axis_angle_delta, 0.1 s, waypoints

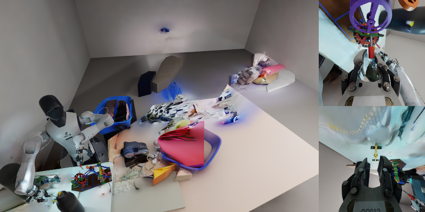R 498 -306 124, 22 32 -92, -84 53 -1, 31. L 406 19 263, 63 -33 -70, 60 -36 71, 17. Camera 1532 217 1658, -66 42 -62, 53 85 0

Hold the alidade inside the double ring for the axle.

right position: -1.2 -0.1 -1.4; rotation: -0.54 0.54 0.65 3.9; gripper: 3.3
left position: 0.0 0.0 0.0; rotation: 0.53 -0.59 -0.61 0.3; gripper: 0.0
